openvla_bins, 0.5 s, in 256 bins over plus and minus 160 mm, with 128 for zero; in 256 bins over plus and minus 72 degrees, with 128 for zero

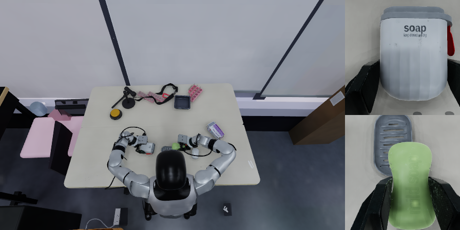R 45 195 1158, -66 35 67, 9 -84 53, 39. L -170 205 1175, 59 49 64, -12 83 -54, 67. Camera 1133, 0 -52 -85

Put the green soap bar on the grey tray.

119 135 124 128 128 128 0 128 128 128 128 128 128 82
